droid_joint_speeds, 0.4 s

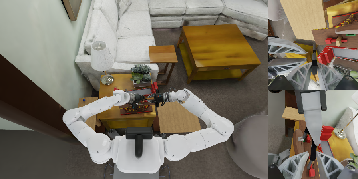R joints -2 -17 -15 -104 45 -8 43, 416 -101 321, 19 80 -57, 96 -3 28, 21. L joints 24 -39 -17 -120 38 -21 -47, 424 -57 332, 34 -62 -71, 21 79 -58, 7. Camera -98 8 1389, 50 1 -87, 0 -100 -1

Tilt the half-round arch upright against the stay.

[-0.31, -0.15, -0.14, 0.22, -0.37, -0.73, -0.37, 0.80, -0.10, -0.13, 0.04, -0.07, -0.03, 0.21, -0.45, 1.00]
